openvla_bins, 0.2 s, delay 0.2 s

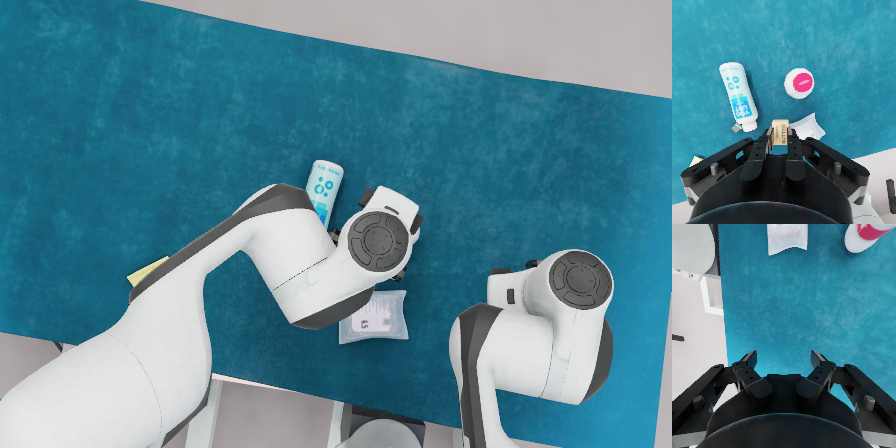R 321 143 1018, 14 24 96, 2 -97 24, 84. L 45 54 1014, -1 11 99, 88 48 -5, 19. Camera 1198, 0 -9 -100

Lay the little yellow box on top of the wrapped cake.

128 128 128 128 128 128 254 133 154 150 129 128 129 1
